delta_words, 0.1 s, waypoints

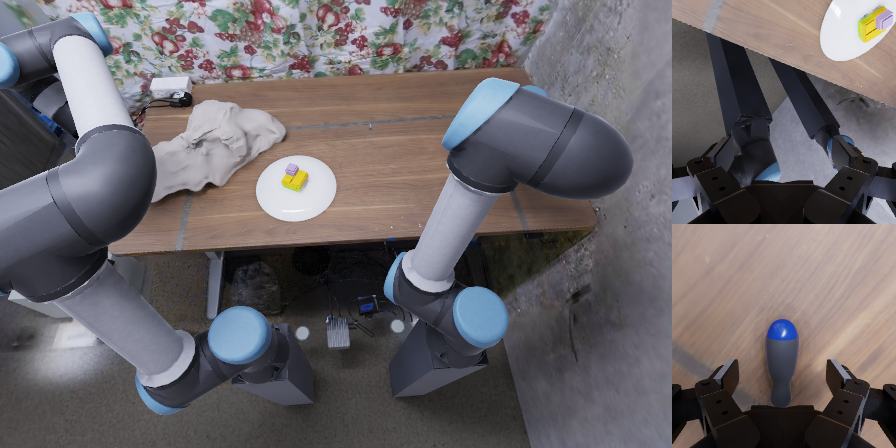R 458 906 695, 1 100 0, -69 0 73, 75. L -490 646 544, 62 72 -33, 72 -35 60, 84. Camera 968, -2 87 50, 100 2 0

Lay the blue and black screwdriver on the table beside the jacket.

R left 1 down 14 near 1 tipaway 0 close 12 L right 0 tipaway 0 close 1
